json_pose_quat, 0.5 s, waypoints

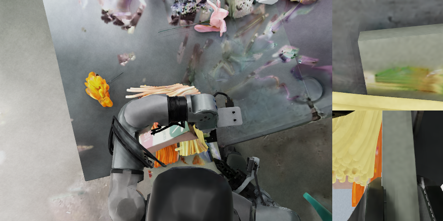R 90 -46 8, 65 76 -1, -1 0 -100, 13. L 199 -16 38, -4 -6 -100, -98 -17 5, 82. Camera 154 4 849, 10 13 -99, 5 -99 -12
{"right": {"position": [0.090, -0.046, 0.008], "rotation": [0.662, -0.665, 0.245, -0.241], "gripper": 0.013}, "left": {"position": [0.199, -0.016, 0.038], "rotation": [0.036, 0.766, -0.641, 0.006], "gripper": 0.082}}

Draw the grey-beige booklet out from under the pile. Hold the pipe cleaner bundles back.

{"right": {"position": [0.090, -0.045, 0.008], "rotation": [0.663, -0.666, 0.245, -0.241], "gripper": 0.000}, "left": {"position": [0.197, -0.015, 0.036], "rotation": [0.037, 0.762, -0.646, 0.005]}}
